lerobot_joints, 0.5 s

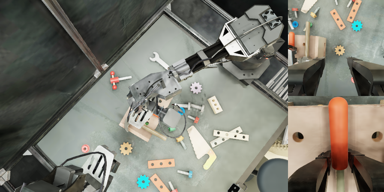R joints -21 32 -27 6 90 -122, 152 -1 140, -17 -4 -99, -23 97 0, 19. L joints 31 -15 6 -19 97 107, 102 191 306, -29 -22 -93, -27 95 -14, 34. Camera 115 62 807, 12 -13 -98, -74 -67 0
{"right_j1.pos": -20.7, "right_j2.pos": 32.4, "right_j3.pos": -27.2, "right_j4.pos": 6.3, "right_j5.pos": 90.3, "right_j6.pos": -122.1, "right_grip.pos": 36, "left_j1.pos": 31.4, "left_j2.pos": -14.8, "left_j3.pos": 5.7, "left_j4.pos": -19.2, "left_j5.pos": 97.3, "left_j6.pos": 107.5, "left_grip.pos": 63}

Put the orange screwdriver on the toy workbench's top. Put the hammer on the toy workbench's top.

{"right_j1.pos": -21.4, "right_j2.pos": 32.8, "right_j3.pos": -27.9, "right_j4.pos": 6.8, "right_j5.pos": 90.4, "right_j6.pos": -121.9, "right_grip.pos": 73, "left_j1.pos": 31.4, "left_j2.pos": -14.8, "left_j3.pos": 5.7, "left_j4.pos": -19.2, "left_j5.pos": 97.3, "left_j6.pos": 107.4, "left_grip.pos": 64}
